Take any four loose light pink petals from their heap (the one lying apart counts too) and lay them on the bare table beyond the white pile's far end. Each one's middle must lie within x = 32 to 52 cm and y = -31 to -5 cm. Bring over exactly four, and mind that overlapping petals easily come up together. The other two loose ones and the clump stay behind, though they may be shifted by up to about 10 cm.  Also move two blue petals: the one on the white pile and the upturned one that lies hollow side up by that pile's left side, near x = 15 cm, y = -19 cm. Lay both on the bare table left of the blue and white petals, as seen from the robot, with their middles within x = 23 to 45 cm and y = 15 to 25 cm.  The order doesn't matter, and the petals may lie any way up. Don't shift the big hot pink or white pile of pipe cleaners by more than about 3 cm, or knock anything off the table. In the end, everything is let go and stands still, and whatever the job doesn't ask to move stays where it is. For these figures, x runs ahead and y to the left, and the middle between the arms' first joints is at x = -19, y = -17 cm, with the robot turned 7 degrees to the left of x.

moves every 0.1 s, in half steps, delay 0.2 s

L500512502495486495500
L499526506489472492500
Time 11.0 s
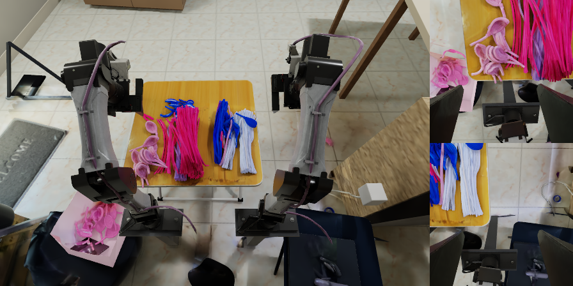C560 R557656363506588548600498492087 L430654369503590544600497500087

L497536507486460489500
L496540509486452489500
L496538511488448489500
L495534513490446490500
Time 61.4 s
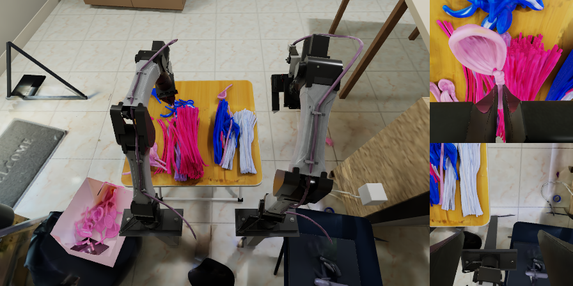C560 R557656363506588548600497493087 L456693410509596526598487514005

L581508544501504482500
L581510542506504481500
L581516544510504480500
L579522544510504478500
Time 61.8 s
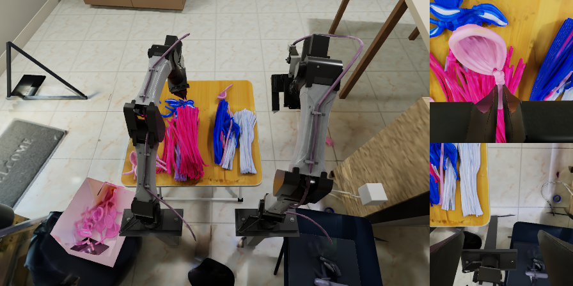C560 R557656363506588548600497493087 L470694419517594529598480508005

L577526544510506478500
L574540539506506479500
L571550534504508480500
L562564528500508482500
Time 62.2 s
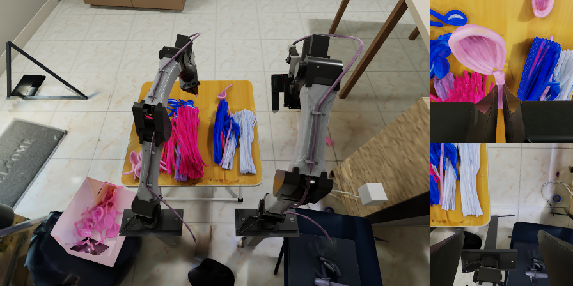C560 R557656363506588548600497493087 L480696426524590536596473502005

L555572523495508483500
L542580514491506486500
L533580508490504490500
L525560507492502490500
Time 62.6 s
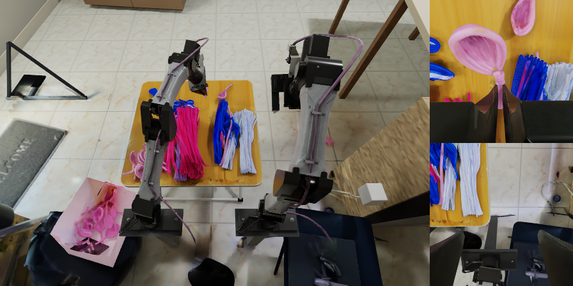C560 R557656363506588548600497493087 L490707432532587536594467496005

L522548502493500493500
L518544501493500493500
L516546499491500492500
L513550494489500494500
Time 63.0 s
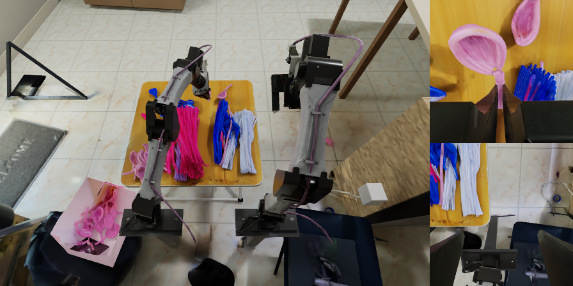C560 R557656363506588548600497493087 L492713434534587536594465495005

L513546496491498494500
L511532498493498495500
L511530496493498495500
L509534494491498494500
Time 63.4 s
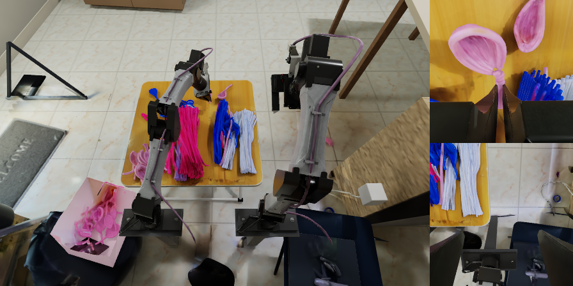C560 R557656363506588548600497493087 L493717434535587535593465495005

L511538496491498496500
L511538496491498496500
L511530496493498495500
L509518496495498495500
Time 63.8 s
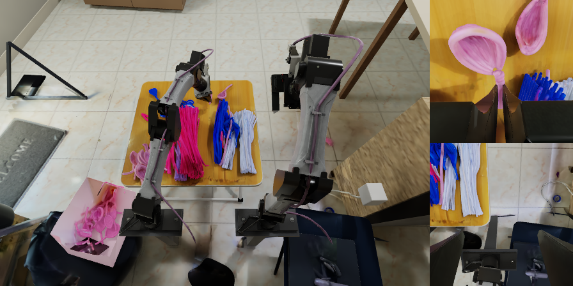C560 R557656363506588548600497493087 L493721434534588533594465495005

L507512495495498495500
L507512495495498495500
L507512495495498495500
L507512495495498495500
